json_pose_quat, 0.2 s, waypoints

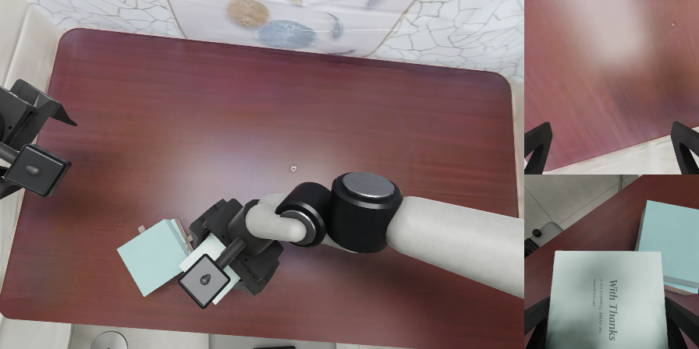R 295 115 129, -44 50 -75, 74 67 0, 80. L 470 341 183, 4 -15 -99, -82 56 -12, 89. Camera 347 67 590, 17 -5 -98, -6 -100 4
{"right": {"position": [0.295, 0.115, 0.129], "rotation": [0.324, -0.380, -0.854, -0.147], "gripper": 0.080}, "left": {"position": [0.470, 0.341, 0.183], "rotation": [0.019, 0.465, -0.882, 0.077], "gripper": 0.089}}

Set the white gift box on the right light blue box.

{"right": {"position": [0.299, 0.152, 0.132], "rotation": [0.322, -0.410, -0.839, -0.156], "gripper": 0.075}, "left": {"rotation": [0.020, 0.465, -0.882, 0.077], "gripper": 0.090}}
